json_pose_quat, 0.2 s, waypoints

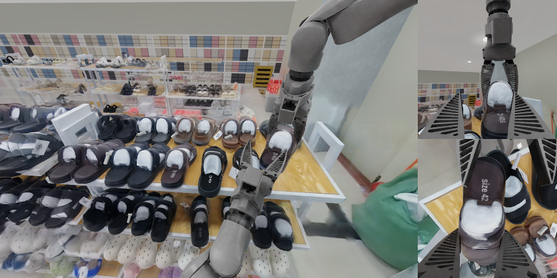R 429 -251 184, 26 -15 -95, 52 86 1, 88. L 351 -165 188, 85 -45 27, -47 -88 -1, 105. Base. Camera -100 26 515, 84 0 -55, 0 -100 0
{"right": {"position": [0.429, -0.251, 0.184], "rotation": [0.147, 0.266, 0.952, -0.037], "gripper": 0.088}, "left": {"position": [0.351, -0.165, 0.188], "rotation": [0.188, 0.583, -0.150, 0.776], "gripper": 0.105}, "base": [0.000, 0.000, 0.000]}

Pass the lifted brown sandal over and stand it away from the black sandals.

{"right": {"position": [0.429, -0.252, 0.183], "rotation": [0.151, 0.264, 0.952, -0.037], "gripper": 0.048}, "left": {"position": [0.348, -0.140, 0.189], "rotation": [0.192, 0.585, -0.151, 0.773], "gripper": 0.106}}
